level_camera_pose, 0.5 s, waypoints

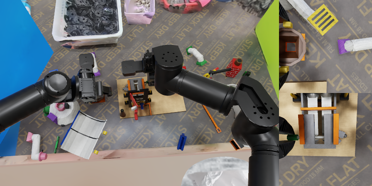R 52 801 430, -6 99 14, -13 -15 98, 12. L -180 826 372, -3 97 26, 99 0 13, 89. Camera 873, 0 91 42, 100 0 0
R513700357494599514487485598012 L455707343497597526599500513089

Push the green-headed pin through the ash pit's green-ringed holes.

R511700357494599515487485598000 L455707343497597525599500514048
